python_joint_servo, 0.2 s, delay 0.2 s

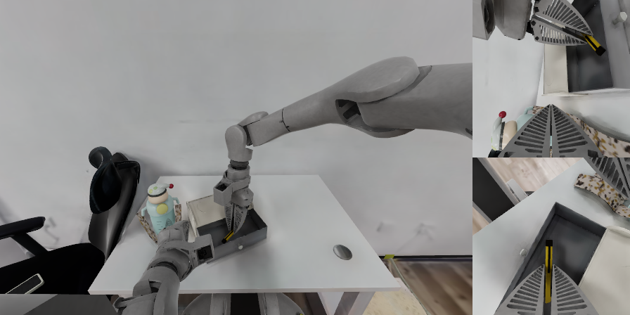R joints 16 -7 -127 -69 32 4 63, 239 34 57, -11 8 -99, 60 80 -1, 11. L joints 98 45 54 -146 87 76 -36, 202 188 118, 91 10 -40, -38 -18 -91, 0. Base. Camera -243 25 585, 89 0 -46, -1 -100 -1
right.servo_j([0.285, -0.116, -2.208, -1.198, 0.557, 0.071, 1.103])
right.gripper.move(0.011)
left.servo_j([1.708, 0.790, 0.939, -2.542, 1.524, 1.330, -0.627])
left.gripper.move(0.000)
base.move(0.000, 0.000, 0.000)

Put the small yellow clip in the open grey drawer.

right.servo_j([0.251, -0.098, -2.236, -1.181, 0.548, 0.081, 1.053])
right.gripper.move(0.024)
